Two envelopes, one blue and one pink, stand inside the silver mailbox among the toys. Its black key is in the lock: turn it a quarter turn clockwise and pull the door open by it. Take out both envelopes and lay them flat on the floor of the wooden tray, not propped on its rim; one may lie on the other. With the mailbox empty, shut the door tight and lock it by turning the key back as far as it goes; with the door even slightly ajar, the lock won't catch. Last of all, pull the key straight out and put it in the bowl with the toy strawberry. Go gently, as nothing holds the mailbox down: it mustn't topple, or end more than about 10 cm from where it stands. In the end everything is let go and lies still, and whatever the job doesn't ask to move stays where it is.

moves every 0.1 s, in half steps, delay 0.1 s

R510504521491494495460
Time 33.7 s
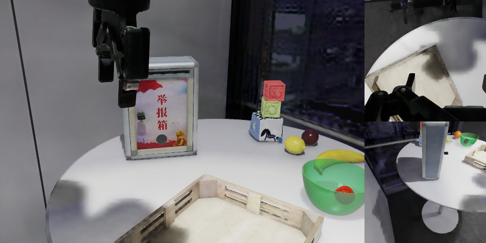C522 R477538362487599509455486588088e374459313

R517508542482486491460
R532518578468476481460
R545528608457470473460
R549540629451464466470
R551548641451462464479
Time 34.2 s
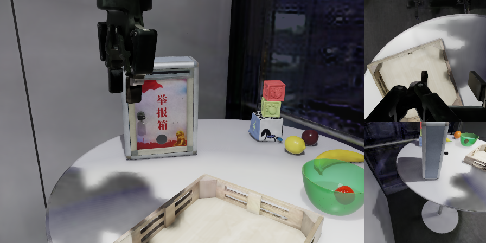C522 R480541372496600492444504582053e378458318

R547556642453462462488
R543560639454462459500
R534564636460460456500
R526566638463460454500
R513570634469458451500
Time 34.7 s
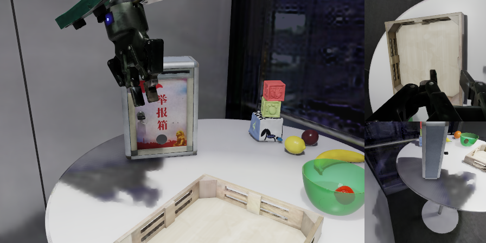C522 R485552397527590465431543558036e390458332

R503570632473456450500
R491570625479454449500
R482568619483454448500
R472562608489452447500
R462560598493450448500
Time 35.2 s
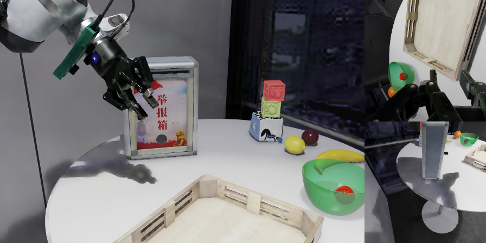C522 R483564421565567465438574527036e399462347

R454550583495448448500
R450540574497448448500
R446528562501448447500
R443518557503446449500
R444508550506444450500
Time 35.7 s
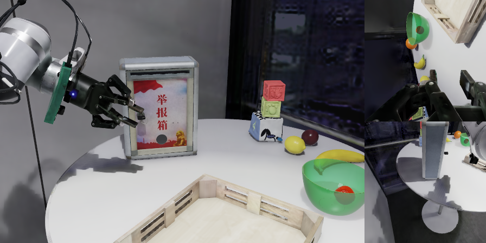C522 R474574438591540492460592506036e401466357

R445500544506444450500
R448492540506444452500
R452488537506444454500
R471494531506452462500
R490500526505460471500
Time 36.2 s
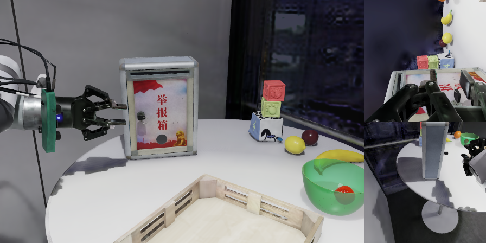C522 R465575448596511527489599499036e401469362

R502500514505476483500
R505498505504486489500
R500494500503494493500
R498492498503496495500
R497492496
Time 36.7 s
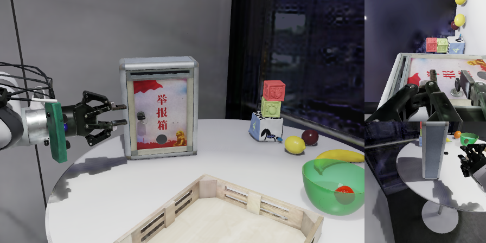C522 R465576451592502539498600499036e403471365

R497492496
R497494494
R499496494
R499496494
R499496496
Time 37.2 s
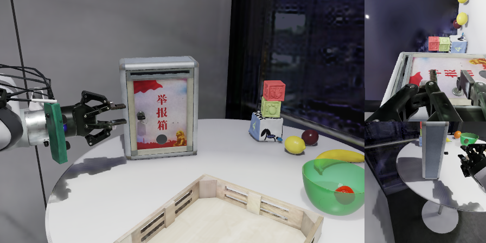C522 R464576451592501540499600500036e402471365

R500496498
R500494500
R500494500
R500494500
R500496500
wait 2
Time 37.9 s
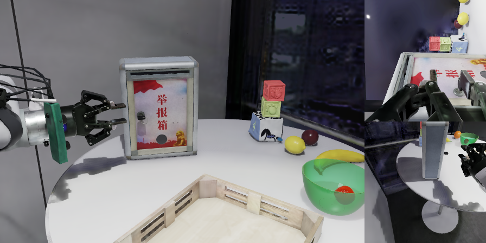C522 R464575451591500540500600501036e402471365

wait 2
R509516515
R517530529
R528542546498502502500
R537556561
R532554555
R534554557498504502500
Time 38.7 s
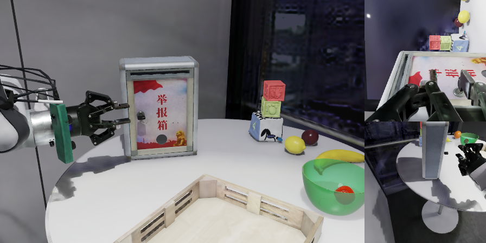C522 R467577454591500541500600501036e404473367

R534548553
R533542549
R530538542
R527534538496504501500
R524530532494504501500
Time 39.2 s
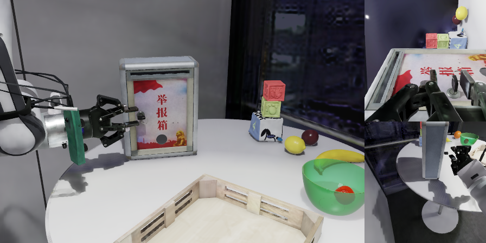C522 R471581460592499540500600502036e408478373

R524528532494504501500
R524526530
R523528528
R523528528
R521528525
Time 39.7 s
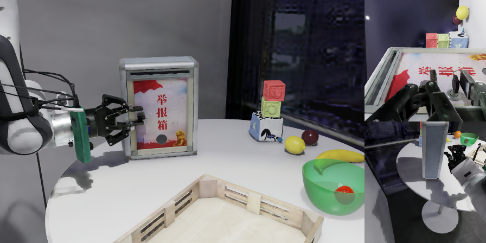C522 R474581464592499539500600502037e409480375

R516528522
R513528516
R511526514
R510526512
R510524512
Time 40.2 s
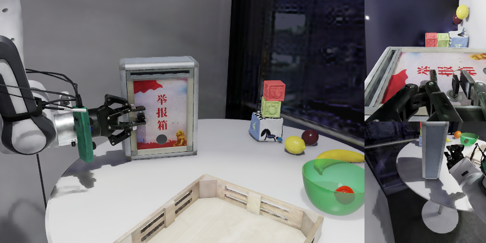C522 R475582465592499539500600502037e410481376

R510522510
R508518509
R507510505
R502504502
hold
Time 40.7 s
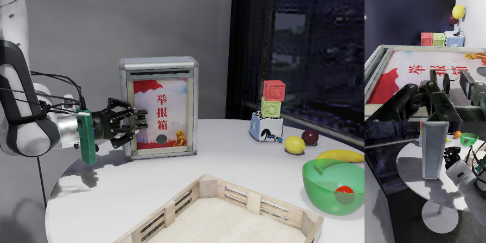C522 R476585467592501538499600500037e411483377

R498496498
R497496496
R497496496
R497496496
R497496496
R497496496
R497496496
R497496496
R497496496
R497496496
R497496496
R499496496
R499496496
R500498498
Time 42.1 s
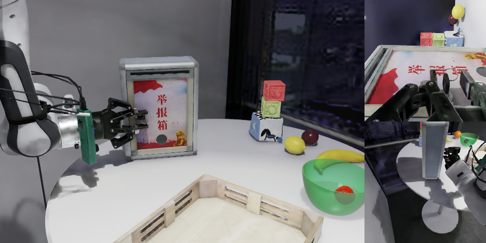C522 R476585467592501538499600500037e411483377

hold
hold
hold
R500500500500500500463
R500500500500500500463
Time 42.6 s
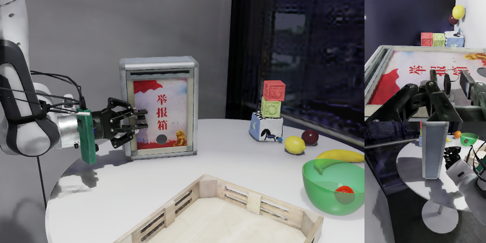C522 R476585466592501538499600500036e411483377

R500500500500500500465
R500500500500500500475
R500500500500500500484
R500502500500500500493
R500502500500500500494
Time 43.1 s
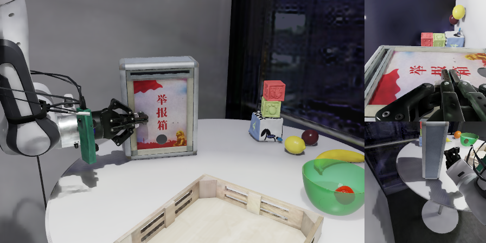C522 R476585466592501538499600500006e411482377

R500502500500500500494
R500502500500500500494
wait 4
R500504500498500514494
R500506500495500531494
R500506500493500544494
R497508496492502548494
R497508494492502548494
